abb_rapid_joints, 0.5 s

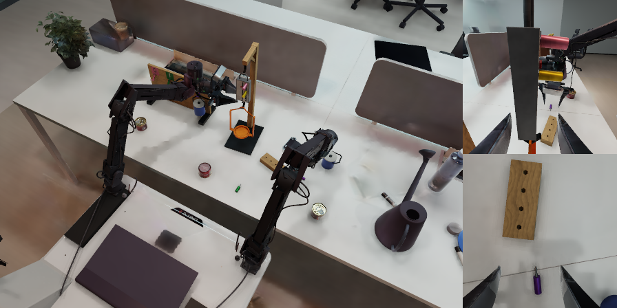R joints -6 119 95 -63 -25 -88, 416 -281 64, 6 41 -91, 99 -14 0, 63. L joints -16 113 85 26 66 3, 449 8 282, 13 -99 -1, -99 -13 3, 46. Camera -399 -448 1189, 53 30 -80, 49 -87 0
T_ROB_R: MoveAbsJ [-6.1,118.9,95.0,-63.4,-25.4,-88.4], vmax, fine, tool0;
T_ROB_R: g_MoveTo 63.3;
T_ROB_L: MoveAbsJ [-16.2,112.6,84.6,25.8,65.7,3.2], vmax, fine, tool0;
T_ROB_L: g_MoveTo 46.0;

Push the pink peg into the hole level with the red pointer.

T_ROB_R: MoveAbsJ [-7.4,121.5,101.7,-70.0,-16.9,-94.4], vmax, fine, tool0;
T_ROB_R: g_MoveTo 64.3;
T_ROB_L: g_MoveTo 45.7;
